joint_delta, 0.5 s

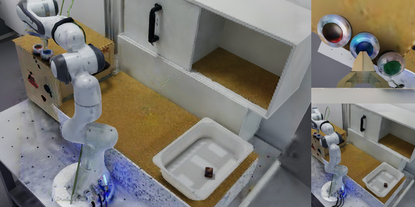R joints 32 4 43 -89 0 91 89, 153 547 271, -4 1 -100, 53 -85 -3, 0. Camera -625 -895 1266, 58 49 -65, 68 -73 6

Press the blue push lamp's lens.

R497478498443494542507500
